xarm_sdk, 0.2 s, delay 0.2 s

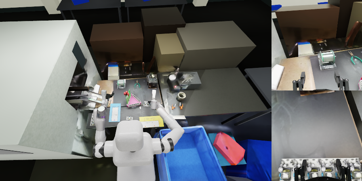R 531 -250 30, 54 -10 -84, -18 -98 0, 69. L 570 226 250, 96 -14 -26, -15 -99 -1, 70. Camera -110 -30 1330, 53 -2 -85, -6 -100 -2
right.set_servo_cartesian([530.8, -249.6, 30.0, 179.7, -33.4, -10.0])
right.set_gripper_position(843)
left.set_servo_cartesian([569.9, 226.0, 249.5, -177.8, -75.0, -10.9])
left.set_gripper_position(850)

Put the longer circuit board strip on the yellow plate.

right.set_servo_cartesian([512.4, -248.4, 23.3, 179.9, -32.4, -11.4])
right.set_gripper_position(850)
